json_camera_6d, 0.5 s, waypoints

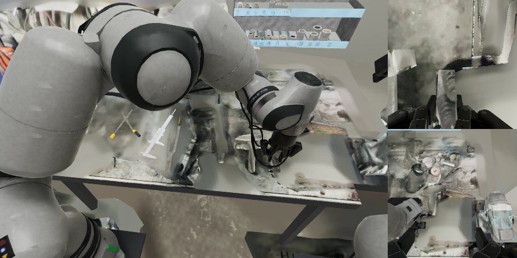R 448 -109 487, 9 22 97, 99 7 -11, 89. L 298 108 807, 4 67 74, 99 7 -12, 34. Camera 704, -4 -66 -75
{"right": {"position": [0.448, -0.109, 0.487], "rotation": [0.097, -0.973, 0.209, 0.991, 0.074, -0.113], "gripper": 0.089}, "left": {"position": [0.298, 0.108, 0.807], "rotation": [0.134, -0.742, 0.656, 0.990, 0.074, -0.118], "gripper": 0.034}}

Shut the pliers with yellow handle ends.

{"right": {"position": [0.448, -0.109, 0.487], "rotation": [0.097, -0.973, 0.209, 0.991, 0.074, -0.113], "gripper": 0.089}, "left": {"position": [0.297, 0.081, 0.776], "rotation": [0.134, -0.743, 0.656, 0.990, 0.074, -0.118], "gripper": 0.045}}
